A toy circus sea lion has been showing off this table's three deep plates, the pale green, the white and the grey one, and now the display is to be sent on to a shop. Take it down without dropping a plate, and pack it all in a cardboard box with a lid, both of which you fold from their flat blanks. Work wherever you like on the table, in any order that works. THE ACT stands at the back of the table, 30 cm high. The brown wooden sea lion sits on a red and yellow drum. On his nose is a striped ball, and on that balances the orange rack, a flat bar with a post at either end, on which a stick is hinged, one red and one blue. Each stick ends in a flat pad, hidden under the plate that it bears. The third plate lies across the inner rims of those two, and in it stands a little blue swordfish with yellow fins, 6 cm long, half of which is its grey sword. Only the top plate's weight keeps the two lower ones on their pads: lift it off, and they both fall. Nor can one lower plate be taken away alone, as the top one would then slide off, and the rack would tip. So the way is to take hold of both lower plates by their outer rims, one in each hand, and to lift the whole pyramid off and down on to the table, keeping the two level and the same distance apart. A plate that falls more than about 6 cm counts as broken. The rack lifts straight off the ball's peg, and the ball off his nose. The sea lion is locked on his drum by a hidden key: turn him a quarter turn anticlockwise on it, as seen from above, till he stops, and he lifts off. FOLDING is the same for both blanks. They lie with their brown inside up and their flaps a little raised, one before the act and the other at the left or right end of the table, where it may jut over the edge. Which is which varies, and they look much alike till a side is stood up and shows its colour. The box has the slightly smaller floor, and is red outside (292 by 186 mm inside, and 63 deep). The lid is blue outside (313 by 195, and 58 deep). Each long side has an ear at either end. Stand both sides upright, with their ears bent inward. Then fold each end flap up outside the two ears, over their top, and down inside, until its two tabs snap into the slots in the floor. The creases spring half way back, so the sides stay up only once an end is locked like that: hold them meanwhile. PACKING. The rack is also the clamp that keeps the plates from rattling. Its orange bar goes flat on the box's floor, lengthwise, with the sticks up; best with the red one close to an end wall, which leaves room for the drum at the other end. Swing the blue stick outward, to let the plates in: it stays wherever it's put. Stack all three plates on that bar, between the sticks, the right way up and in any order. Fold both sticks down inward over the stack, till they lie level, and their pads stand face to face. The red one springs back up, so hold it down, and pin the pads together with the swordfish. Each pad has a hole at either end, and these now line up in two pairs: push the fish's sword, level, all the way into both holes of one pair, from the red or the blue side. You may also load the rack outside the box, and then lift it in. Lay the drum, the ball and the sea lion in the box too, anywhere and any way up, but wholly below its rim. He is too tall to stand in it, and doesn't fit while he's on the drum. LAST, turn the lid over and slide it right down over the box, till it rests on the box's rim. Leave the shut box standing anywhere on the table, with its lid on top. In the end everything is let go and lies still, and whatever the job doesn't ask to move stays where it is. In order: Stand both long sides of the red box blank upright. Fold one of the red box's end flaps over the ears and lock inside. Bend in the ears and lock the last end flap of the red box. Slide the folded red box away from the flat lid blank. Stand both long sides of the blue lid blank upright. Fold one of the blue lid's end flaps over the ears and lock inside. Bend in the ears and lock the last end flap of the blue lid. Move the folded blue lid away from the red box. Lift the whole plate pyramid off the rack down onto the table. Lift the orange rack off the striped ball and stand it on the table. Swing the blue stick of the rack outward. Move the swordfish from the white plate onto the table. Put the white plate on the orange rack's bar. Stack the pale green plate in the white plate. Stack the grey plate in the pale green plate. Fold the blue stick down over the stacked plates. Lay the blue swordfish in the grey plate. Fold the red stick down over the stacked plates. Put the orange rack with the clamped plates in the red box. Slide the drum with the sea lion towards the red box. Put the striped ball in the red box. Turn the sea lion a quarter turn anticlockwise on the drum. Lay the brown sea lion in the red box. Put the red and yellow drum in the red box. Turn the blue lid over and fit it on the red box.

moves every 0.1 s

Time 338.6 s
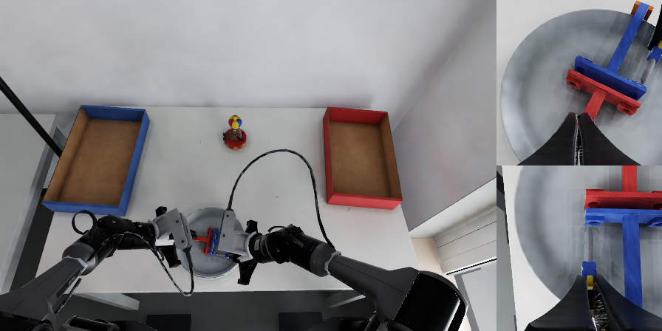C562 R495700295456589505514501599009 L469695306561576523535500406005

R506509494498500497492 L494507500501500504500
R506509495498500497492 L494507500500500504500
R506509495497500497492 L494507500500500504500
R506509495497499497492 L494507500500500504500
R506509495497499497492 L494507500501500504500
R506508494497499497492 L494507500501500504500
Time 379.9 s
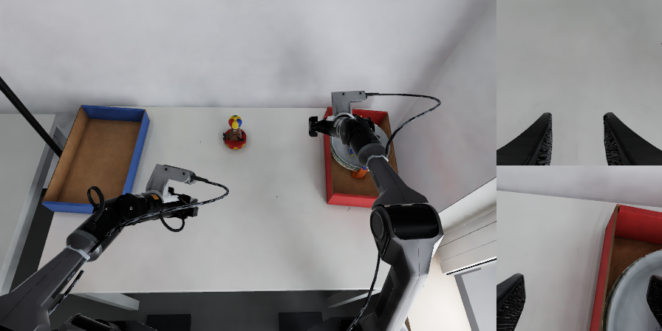C562 R559687389492578562599501511093 L465683325540581542590473466040

R455498507510492501500 L489488512494487497500
R456500506510492501500 L488488512494487497500
R456500504510492502500 L487489511494487498500
R455501502510492502500 L486490511494486499500
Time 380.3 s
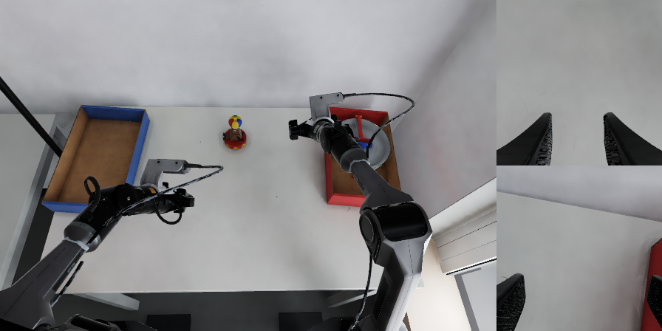C562 R547688389486573567598500520093 L462682325538585537592468479040

R455501501510492502500 L486491510494486499500
R455502499510492503500 L485492510495486499500
R456502498510492503500 L484493510495485500500
R456502497510492503500 L484493510496485500500
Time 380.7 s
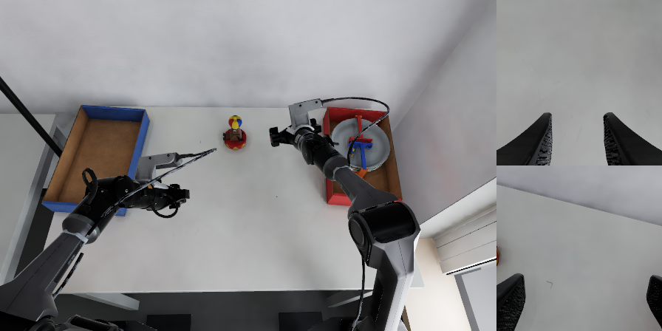C562 R530692387477567571595501530093 L458682325532590530594467499040

R456503495510492504500 L483494510496485501500
R456504493510492504500 L482495510496485501500
R457504491511492505500 L481495510496485502500
R471499495508495504500 L486494510500490501500
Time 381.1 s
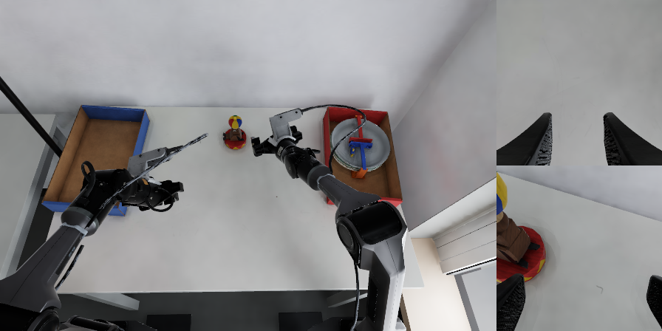C562 R517696383469561573592501539093 L453683325526593525594469516040

R473498495508495504500 L486494509500490501500
R474498495508495504500 L486495509501490502500
R474499494508495504500 L486495509500490502500
R475499494507495503500 L487495509501491502500
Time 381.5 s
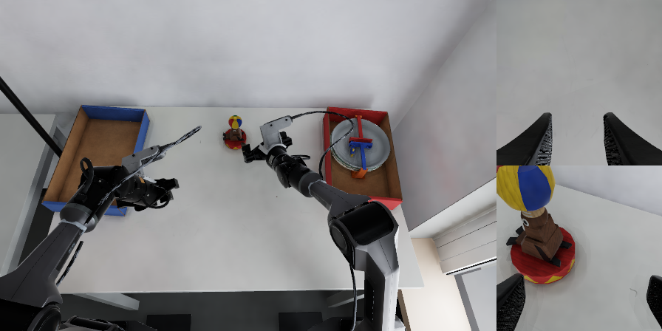C562 R510699380464557574590502543093 L449683325522595523592472526040

R478497495507496503500 L489494509501492502500
R485495499506497503500 L491494508503494501500
R488493500506498503500 L490494508502493502500
R490493500505498503500 L488495508502493502500
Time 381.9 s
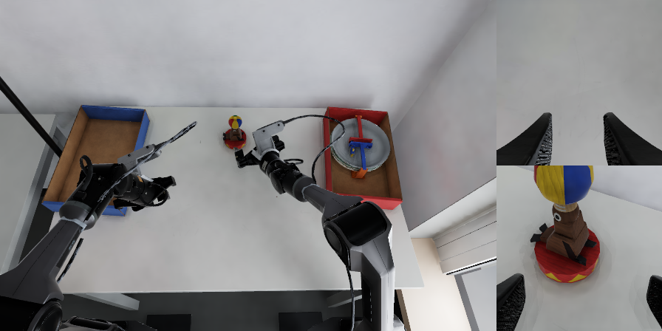C562 R505700378461555574589502546093 L447684325519596521591474533040

R489493500505498502500 L487495508502492502500
R490494500505498503500 L487495508502492502500
R489494499505498502500 L487495508502492503500
R490494499505498503500 L487495508502493503500
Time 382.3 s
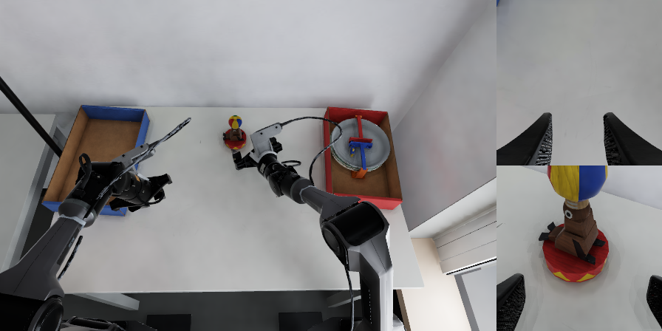C562 R503701377459554574588502548093 L444684325516597520588477541040

R491493500505498502500 L489495508502495502500
R494492502505499502500 L492494508503497502500
R495491503504499502500 L495494508504498501500
R497491503504499502500 L496494507505498501500
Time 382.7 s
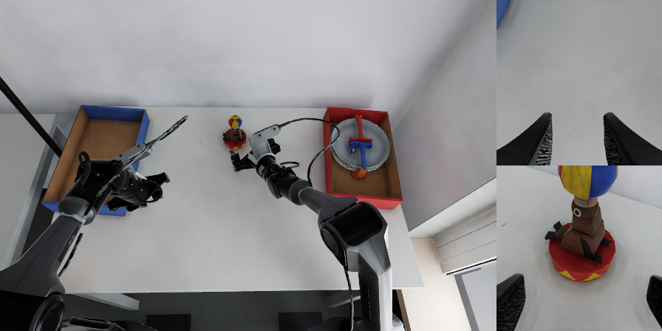C562 R502701377458553574587501548093 L443685326515597519587478544040

R497491503504500502500 L496494507505499501500
R497490503504500502500 L496494507505499501500
R497490504504500502500 L496494507505499501500
R497490504504500502500 L496494507505499501500
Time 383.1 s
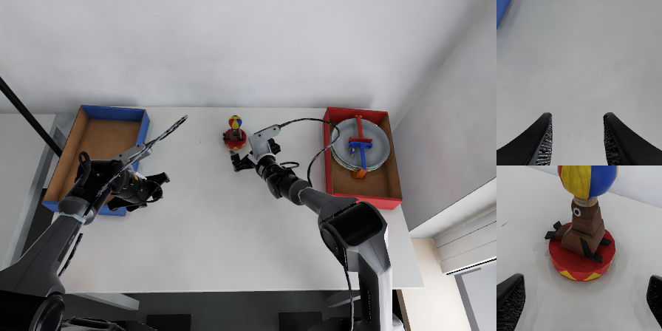C562 R502701377458553574588501548093 L443685326515597519587478544040

R497490504504499502500 L496494507505499501500
R497490503504499502500 L496494507505499501500
R497490503504499502500 L496494507505499501500
R496490503504499502500 L497494507505499501500
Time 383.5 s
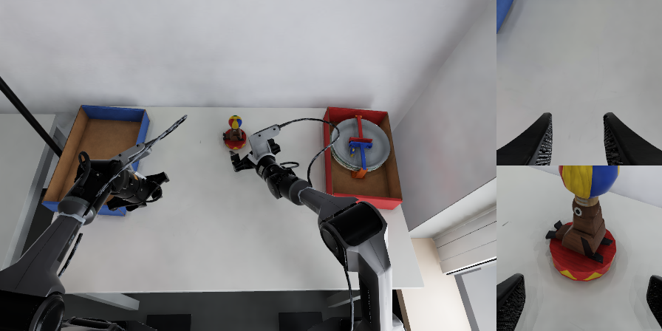C562 R502701376458553574587501548093 L443684326514597519587479544040

R496490504504500502500 L498494506504500501500
R497490504504500502500 L499495504
R497490504504500502500 L499496503
R497490504504500502500 L499496503
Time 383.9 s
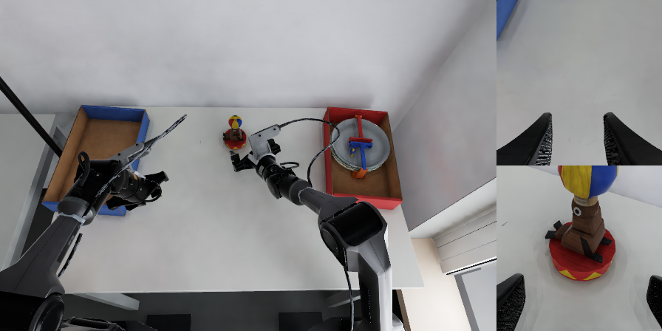C562 R502701377458553574588501548093 L442684327514597520587478544040

R497490504504499502500 L500496503
R497490504504499502500 L500496503
R497490504504499502500 L500496503
R496490504504499502500 L500496503
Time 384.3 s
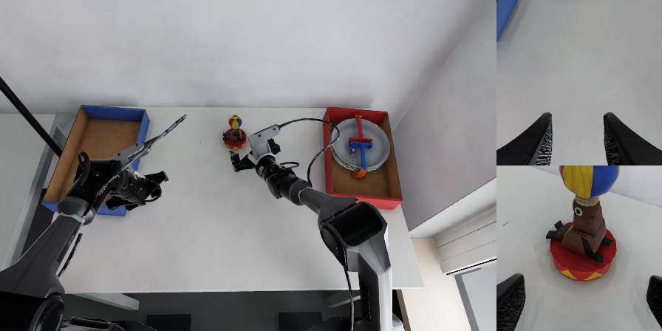C562 R502701376458553574587501549093 L442684327514597520587479544040

R496490503504500502500 L500496503
R496490503504500502500 L500496503
R497490504504500502500 L500496503
R497490504504500502500 L500497502
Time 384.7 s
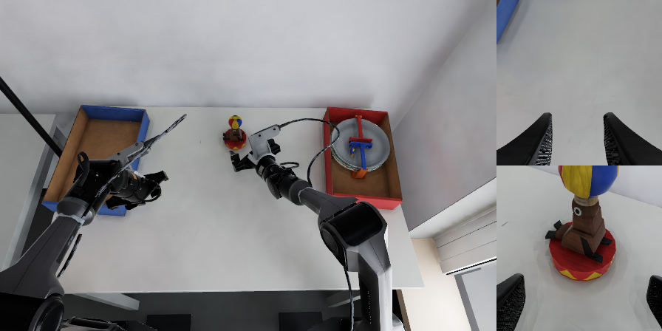C562 R502701377458553574588501548093 L442684327513597521587478544040

R497490504504499502500 L500498502
R497490504504499502500 L500498501
R497490504504500502500 L500499501
R496490504504500502500
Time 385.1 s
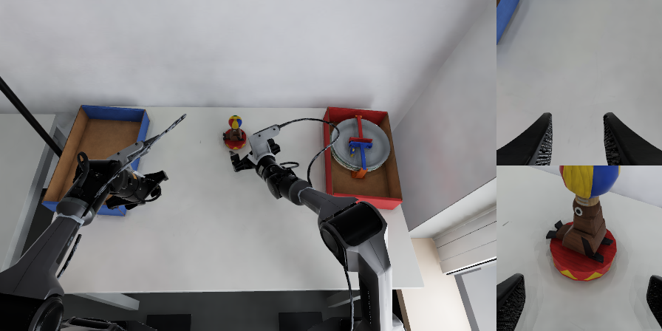C562 R502701376458553574587501549093 L442683327513597522587478544040

R497490504504500502500
R497490504504500502500
R497490504504499502500
R497490504504499502500
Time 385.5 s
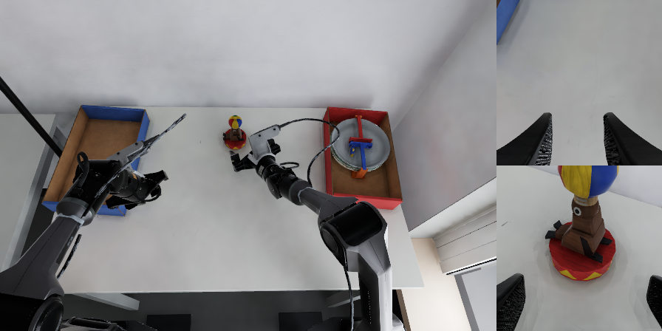C562 R502701376458553574588501548093 L442683327514597522587478544040

R492490514504494502500
R486492523504488502500
R484494529503484502500
R488495528502485502500
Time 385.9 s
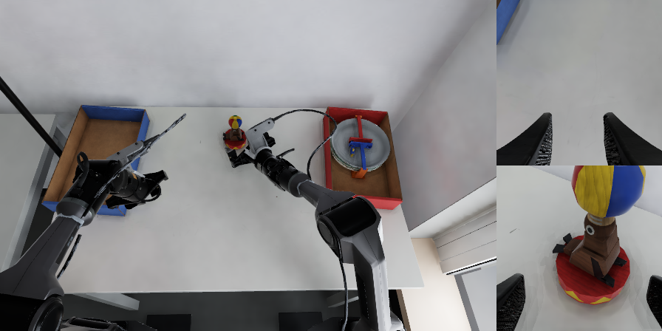C562 R498702381450552570582501557093 L442683327514597522587478544040

R492495521502489502500
R492494517502493502500
R491492515502497503500
R492492514502499503500
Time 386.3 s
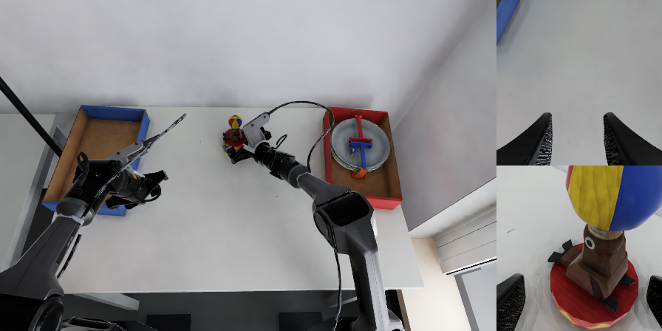C562 R495706386444552564576501566093 L442683327513597522587478544040

R494491513502500503500
R495490512502501503500
R497488510502501502500
R496487510502501502500
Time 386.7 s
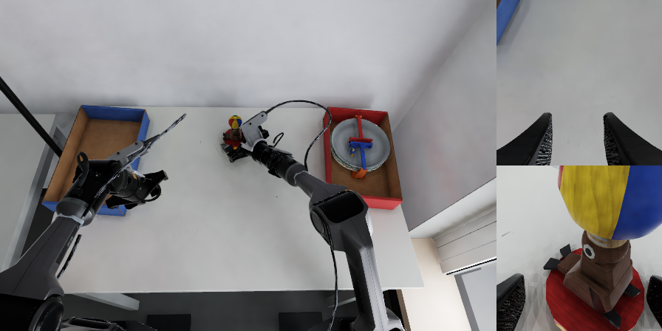C562 R493707388443552564575502566093 L442683327513597522587478544040

R496488511502501502500
R496489511502501502500
R497488509502502502500
R499487507502502501500
